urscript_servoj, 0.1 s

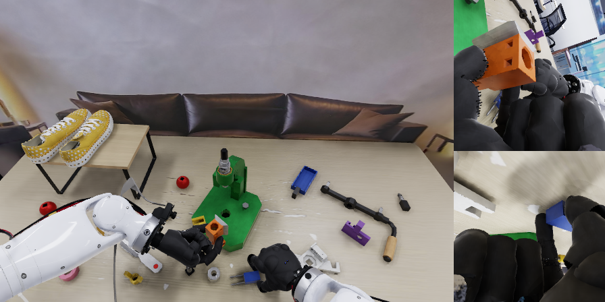R joints -100 -46 51 -103 -65 0 -5, 322 -89 12, -7 49 -87, -99 -14 0, 21, tips -40 -132 194, -20 -155 193, -42 -128 96, -29 -131 86, -8 -124 83. L joints 56 -48 -26 -81 156 25 65, 387 24 106, 64 -59 -49, -68 -74 0, 29, tips -16 133 201, -10 166 185, -28 134 93, -16 135 89, 2 128 78. Camera 83 -17 686, 72 1 -69, 1 -100 -1
servoj([-1.7468, -0.8019, 0.8955, -1.8054, -1.1424, 0.0051, -0.0853]) # right
rq_move(197) # right
set_thumb([-0.040, -0.132, 0.194]) # right
set_index([-0.020, -0.155, 0.193]) # right
set_middle([-0.042, -0.128, 0.096]) # right
set_ring([-0.029, -0.131, 0.086]) # right
set_little([-0.008, -0.124, 0.083]) # right
servoj([0.9713, -0.8341, -0.4570, -1.4224, 2.7269, 0.4332, 1.1416]) # left
rq_move(180) # left
set_thumb([-0.016, 0.133, 0.201]) # left
set_index([-0.010, 0.166, 0.185]) # left
set_middle([-0.028, 0.134, 0.093]) # left
set_ring([-0.016, 0.135, 0.089]) # left
set_little([0.002, 0.128, 0.078]) # left

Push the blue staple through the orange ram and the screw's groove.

servoj([-1.7546, -0.7821, 0.9048, -1.8496, -1.1298, 0.0179, -0.0577]) # right
rq_move(255) # right
servoj([0.9825, -0.8407, -0.4640, -1.4182, 2.7267, 0.4066, 1.0874]) # left
rq_move(254) # left
set_thumb([-0.017, 0.134, 0.200]) # left
set_index([-0.011, 0.166, 0.186]) # left
